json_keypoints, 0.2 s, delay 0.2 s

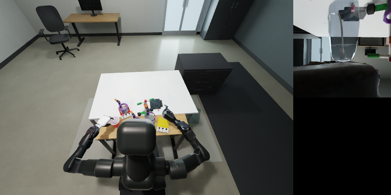R 495 -208 228, 93 7 -36, -8 100 -1, 24, tips -54 93 165, -58 136 178, -50 91 113, -69 94 108, -86 95 101. L 406 312 137, 24 -17 -96, 85 -44 29, 43, tips -5 114 152, -4 178 160, 16 107 102, 27 112 103, 43 113 105. Camera -95 -35 1141, 63 1 -78, 2 -100 0
{"right": {"points": [382.9, -215.9, 270.9, 496.5, -229.7, 228.5, 493.1, -185.9, 228.0], "thumb": [-53.8, 93.1, 164.9], "index": [-58.3, 136.2, 178.4], "middle": [-50.4, 91.4, 112.9], "ring": [-69.3, 93.9, 108.5], "little": [-86.4, 95.4, 101.3]}, "left": {"points": [378.0, 332.9, 251.3, 433.3, 298.1, 145.7, 379.3, 325.9, 127.4], "thumb": [-4.7, 113.5, 152.0], "index": [-3.7, 178.3, 159.7], "middle": [16.1, 107.2, 101.6], "ring": [26.6, 112.0, 103.3], "little": [42.7, 113.3, 105.2]}}

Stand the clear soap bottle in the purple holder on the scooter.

{"right": {"points": [380.8, -173.3, 295.0, 493.6, -164.4, 253.7, 490.2, -144.7, 253.5], "thumb": [-53.9, 92.7, 165.0], "index": [-58.3, 136.4, 178.4]}, "left": {"points": [378.3, 333.1, 251.4, 436.3, 296.9, 146.8, 376.8, 327.5, 126.6], "thumb": [-4.7, 113.7, 151.9], "index": [-3.7, 178.0, 159.7]}}
